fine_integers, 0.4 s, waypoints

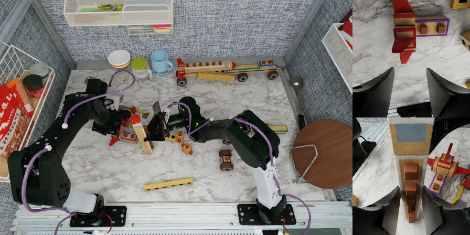R 271 134 129, -24 97 -3, 97 24 -5, 32. L 289 273 114, 27 -10 -96, -27 -96 3, 49. Camera -117 3 859, 54 1 -84, -1 -100 -2
27075,13446,12898,-10763,-13061,-9726,3226,28879,27260,11356,30173,-4027,4355,4916

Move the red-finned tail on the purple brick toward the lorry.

27063,13548,15753,-10111,-13201,-10272,0,28622,27862,9216,30565,-3675,4071,4976
